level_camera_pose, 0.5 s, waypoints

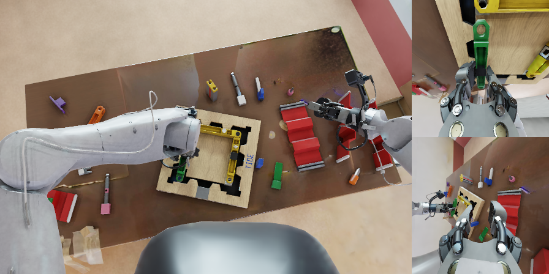R 321 835 342, -67 52 53, 70 68 23, 37. L -67 929 215, 0 100 1, 98 0 -20, 23. Camera 1005, 0 96 28, 100 0 0
R580709336433552553570568523037 L483732304500600501598500480023

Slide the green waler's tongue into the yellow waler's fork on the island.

R580709336433552553570568523038 L483735304500600501598500480000
